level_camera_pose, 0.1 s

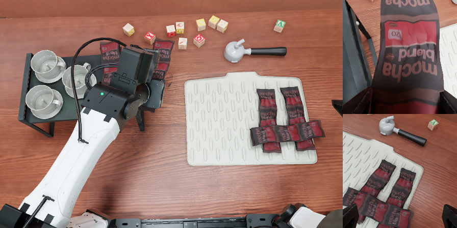R 405 622 270, -28 72 64, 89 -5 45, 77. L -77 664 329, 17 82 55, 97 -3 -24, 57. Camera 895, -3 94 35, 100 3 0
R601656317472572564589495545077 L481666332517582555597497476057

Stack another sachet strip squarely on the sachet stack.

R606659315475573564593501536078 L474660335503578562600500494016
